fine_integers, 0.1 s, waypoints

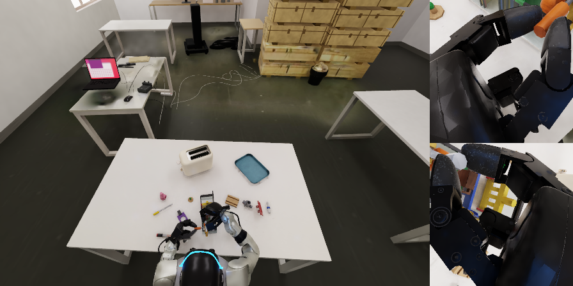R 239 7 111, -36 32 -88, 60 80 4, 10, tips 6 77 128, 5 95 124, -40 44 61. L 208 61 89, 15 -99 -1, -97 -15 20, 11, tips -1 -78 128, -1 -93 130, -41 -42 56. Camera -64 -54 1088, 67 3 -74, 4 -100 0
23943,668,11141,-8383,-25382,-2716,1024,622,7726,12802,494,9494,12432,-4013,4449,6091,20773,6074,8946,14068,-9833,11716,1067,-108,-7810,12829,-64,-9253,13021,-4084,-4187,5578

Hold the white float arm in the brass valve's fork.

23892,706,11146,-8238,-25394,-2681,0,620,7724,12802,490,9511,12438,-4013,4449,6089,20857,5573,8962,14069,-9851,11703,0,-109,-7805,12828,-71,-9282,13032,-4084,-4188,5575
